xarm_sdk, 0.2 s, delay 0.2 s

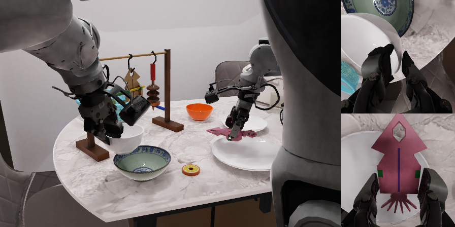R 294 -131 68, 22 18 -96, 61 -79 -1, 63. L 377 260 130, 10 -33 -94, -32 88 -34, 11. Camera -193 560 407, 71 -63 -32, -66 -75 0
right.set_servo_cartesian([294.4, -131.0, 67.8, -179.6, -16.4, 37.5])
right.set_gripper_position(444)
left.set_servo_cartesian([377.1, 260.2, 129.9, -159.9, -1.0, -160.3])
left.set_gripper_position(76)

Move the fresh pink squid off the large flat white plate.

right.set_servo_cartesian([363.1, -133.9, 70.7, -180.0, -16.8, 43.5])
right.set_gripper_position(319)
left.set_servo_cartesian([419.0, 304.5, 129.9, -159.7, -0.2, -160.2])
left.set_gripper_position(0)
